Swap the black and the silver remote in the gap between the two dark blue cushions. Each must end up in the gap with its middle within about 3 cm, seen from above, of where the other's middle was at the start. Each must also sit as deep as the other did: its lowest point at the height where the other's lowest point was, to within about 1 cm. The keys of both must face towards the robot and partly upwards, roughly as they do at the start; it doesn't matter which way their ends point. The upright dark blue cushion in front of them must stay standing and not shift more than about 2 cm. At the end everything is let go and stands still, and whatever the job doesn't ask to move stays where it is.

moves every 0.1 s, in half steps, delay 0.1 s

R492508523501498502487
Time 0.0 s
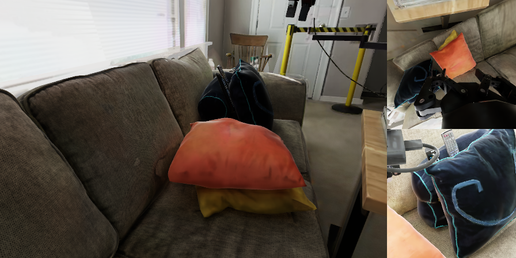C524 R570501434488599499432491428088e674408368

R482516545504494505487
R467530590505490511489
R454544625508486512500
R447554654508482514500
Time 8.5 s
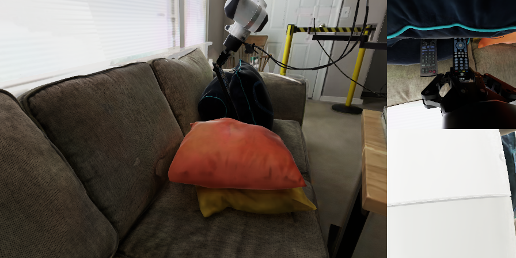C524 R525555543449586506471489405050e606449444

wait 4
R490486482502498499490
R479474465504498501490
R468460443506498498490
R461450426508498498490
R455450401508500493490
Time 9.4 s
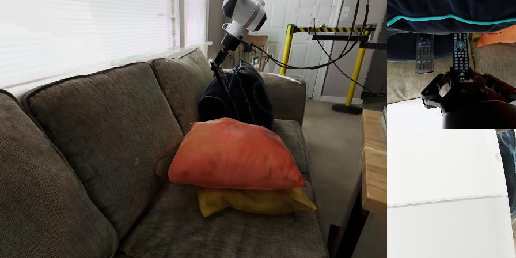C524 R521552540449586506473491404050e604448442

R451456381509504487490
R453472353506506477490
R460486334505508469490
R491518327497510457490
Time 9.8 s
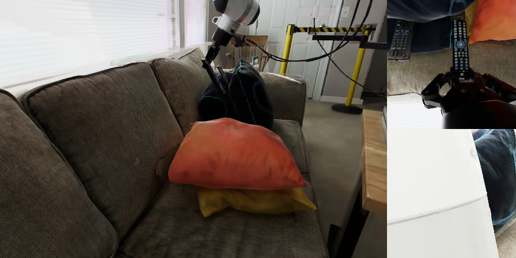C524 R510547524456589507473495404050e600441432

R524542330493510448490
R554564341484510442490
R572576351479508439490
R578580359477508438490
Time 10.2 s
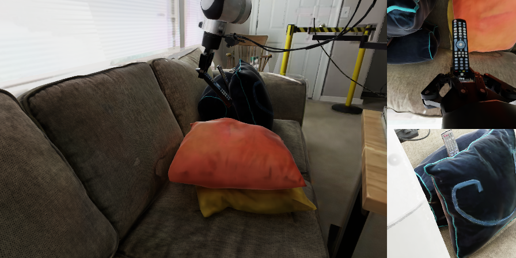C524 R508554498481598504469498405050e592437418

R574584367478508436490
R567588369478508436490
R557590370478506436490
R547590379479504439490
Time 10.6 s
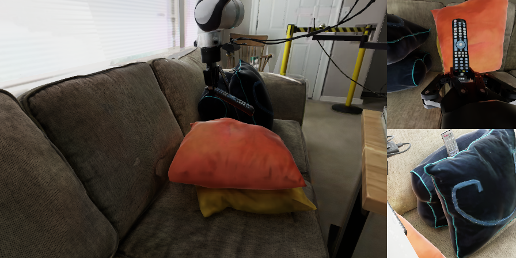C524 R519567475515599491465497406050e586441411

R541590387482504441490
R527594417483502451490
R515600441486502460490
R504588472489500472490
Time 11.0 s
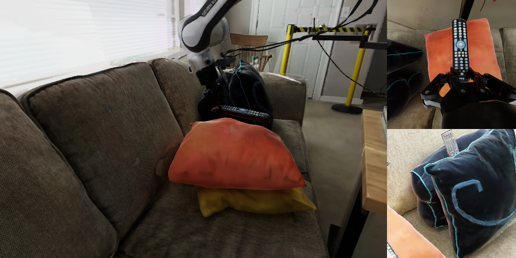C524 R526578459540590482462498407050e579452409

R498576488490500482490
R495556497493502492490
R493542498494502495490
R493522498493502498490
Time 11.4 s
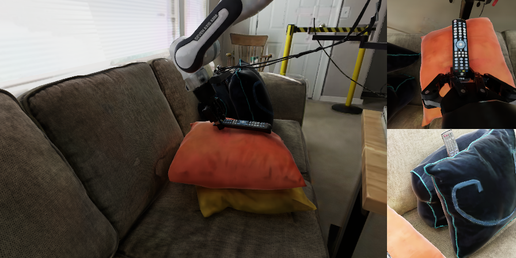C524 R527591455551584480463501407050e575467411

R494514495
R496514495
R496514493
R496514493
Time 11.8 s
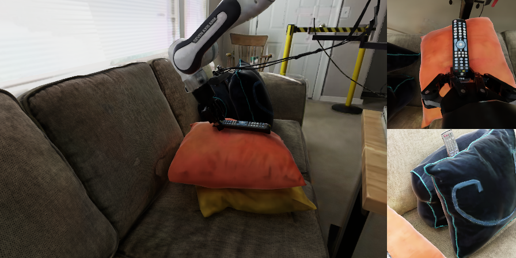C524 R527592456552583479463500407050e574470412

R496514493
R496514495
R496512495
R498510494
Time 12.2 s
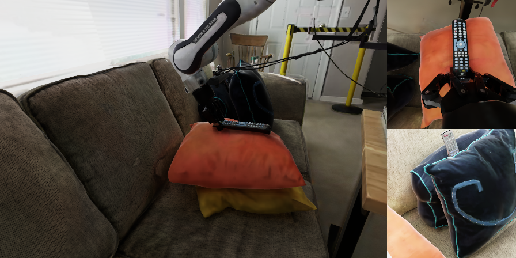C524 R527592456552583478462499407050e575471413

R498508494
R498508494
R498508494
R498506494
R498506494
R498506494
R498506494
R498506494
R498506494
R498506494
R498506494
R498506494501500502526
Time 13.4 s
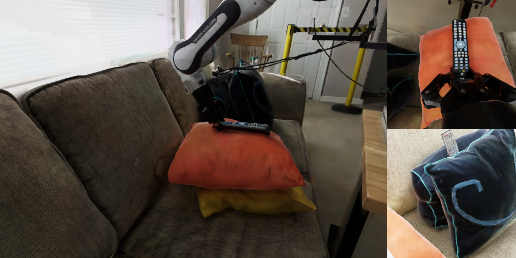C524 R526593456551583477462498408050e575471413

R498504494501500502526
R498502494501500502526
R501500496501500502519
R501474502502500501509
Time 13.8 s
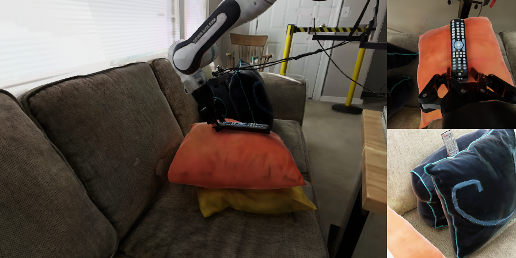C524 R526593454551583477462498408071e575471413

R498446509
R496402522504500505500
R497362532505500509500
R508336567509500522500
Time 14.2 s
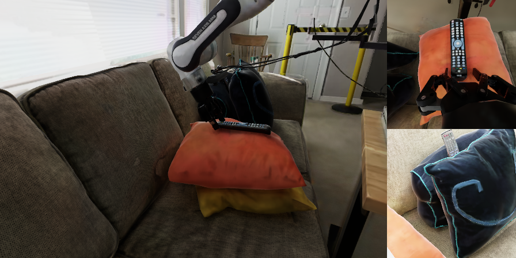C524 R524589456550584478462499408076e576468413

R524326591512498534500
R539330614516496545500
R549338621518496553500
R557348619519494555500
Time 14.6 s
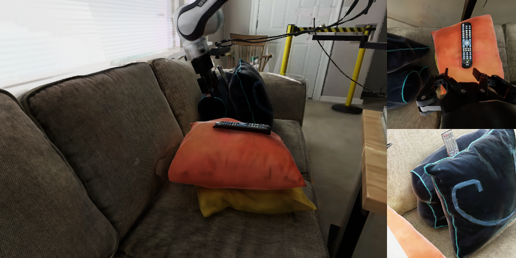C524 R520570470538591485462501408076e580454414

R560356614519494557500
R558372616519492555500
R553386620516492554500
R551410633515494550500
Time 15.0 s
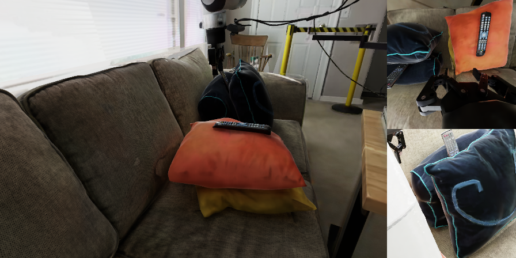C524 R524547497508600499463502407076e594435417

R546432643514494546500
R540460653512494540500
R532480662513494536500
R524490675512494532500
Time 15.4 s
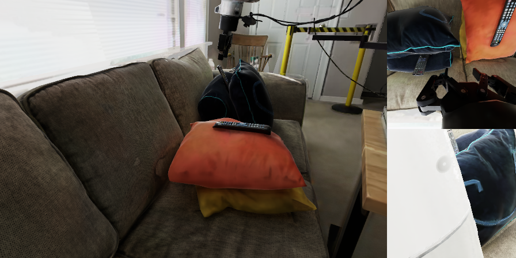C524 R531538521486599506464500407076e603431425

R517500685513494529500
R510506683514494525500
R503508677513494523500
R497504641510494520500
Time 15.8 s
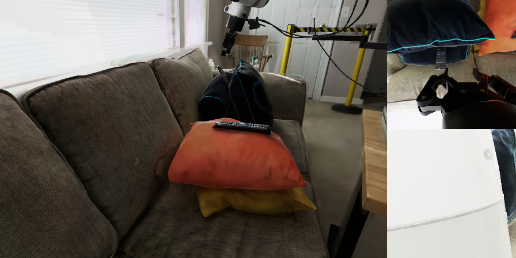C524 R536537547473596511464500407076e607441438

R491500607507494517500
R486494565505492511500
R483488532504492507500
R483486512503492503500
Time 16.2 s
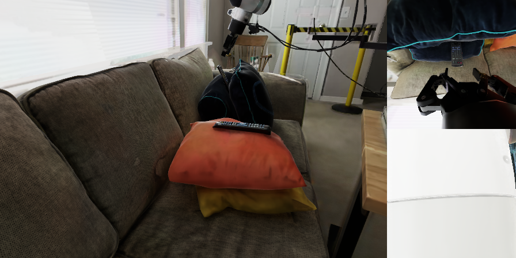C524 R538540563466593514463501407076e609453448

R485484500502492501500
R491484497501494502500
R497486497501494502500
R499488496
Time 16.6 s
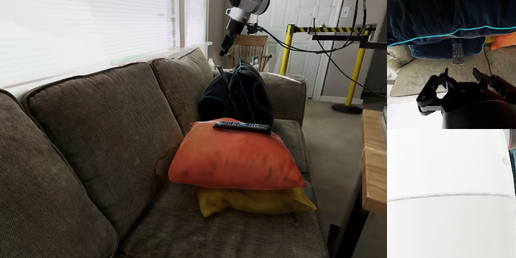C524 R536539564465593514464501407076e609455449

R503494497
R506496498
R506498498
R503498497
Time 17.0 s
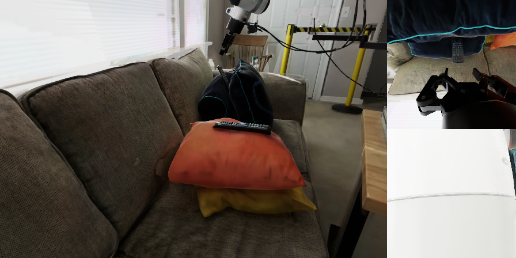C524 R535538564464592514467501406076e609455449

R501498496
R501498496
R501498496
R503498497
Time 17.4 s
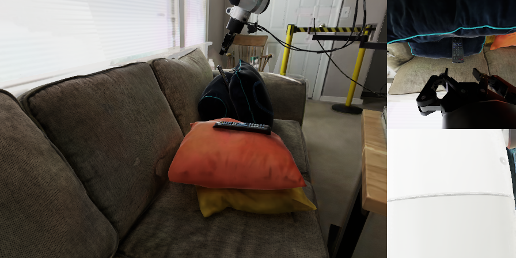C524 R535538564464592514467501406076e608455449

R503498497
R503500497
R503500497
R503500497
R503500497
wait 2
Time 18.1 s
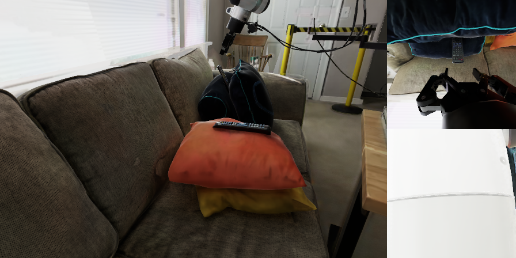C524 R536538564464592514467501406076e609455449

hold
hold
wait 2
R496522501
R496544499
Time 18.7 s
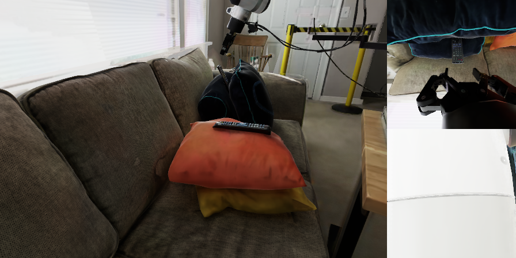C524 R536538564464592513467501406076e609455449

R492576502
R485602507501498502500
R484606515
R482602522507498504500
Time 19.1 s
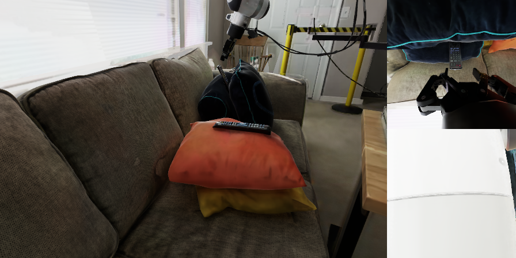C524 R536547561465593510467498406076e608457449

R482580531508500506500
R481562533508500506500
R483536532508500506500
R483518532508498506500
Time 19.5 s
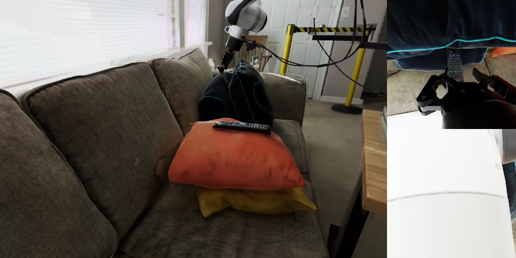C524 R536559560466594510467498406076e607463451

R484508530508498506500
R483506528508498506500
R487508527508500506500
R487508527507500504500
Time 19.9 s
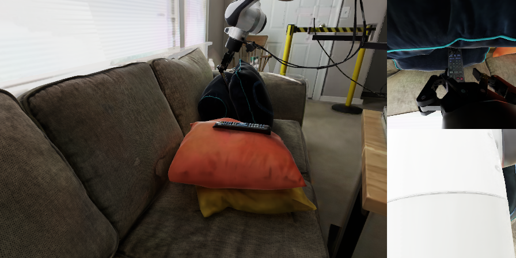C524 R535560561466593510467498406076e607465451

R489508524507500504500
R489502520505500503500
R491496513
R494494508
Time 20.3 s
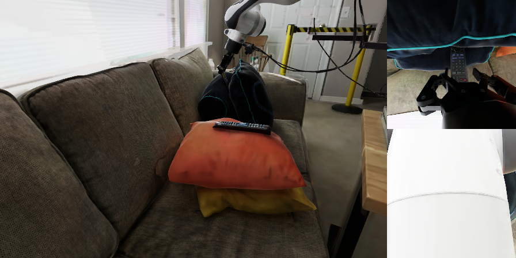C524 R534562564464592512467500406076e607468452

R499494502
R499496498
R503498495
R503500495
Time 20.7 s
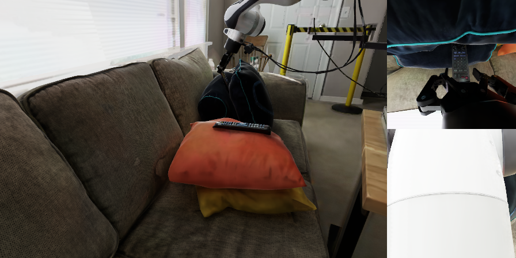C524 R533561565463592513467501406076e607470453

R503500495
R503500495
R503500495
R503500495
R503500495
R503500495
R503500495499500498460
R503500495499500498460
R503500495499500498460
R503500495499500498460
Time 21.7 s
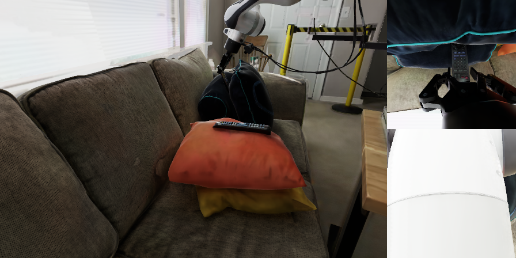C524 R533561565463592513467501406058e607470453

R503500495500500500460
R503498495500500500460
R503498495500500500460
R503500497500500500460
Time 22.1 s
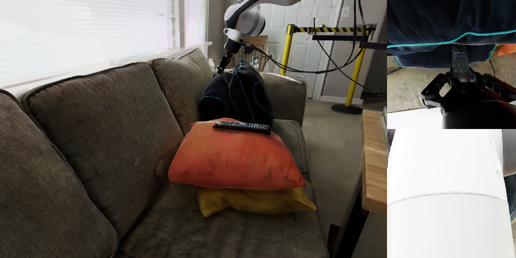C524 R534561565463592513467500406049e607469452

R501500498
hold
hold
hold
